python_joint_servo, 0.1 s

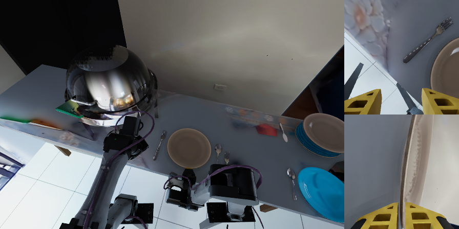R joints 80 102 25 0 70 -13, 190 -47 20, 94 -9 -34, 34 -3 94, 2. L joints -9 60 61 -67 0 -46, 225 193 191, 40 -6 -91, 53 -80 29, 36. Camera -115 68 850, 63 -3 -77, -2 -100 3
right.servo_j([1.390, 1.787, 0.429, 0.000, 1.222, -0.234])
right.gripper.move(0.002)
left.servo_j([-0.162, 1.042, 1.061, -1.167, -0.005, -0.795])
left.gripper.move(0.036)

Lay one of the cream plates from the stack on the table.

right.servo_j([1.388, 1.780, 0.433, -0.010, 1.215, -0.234])
right.gripper.move(0.016)
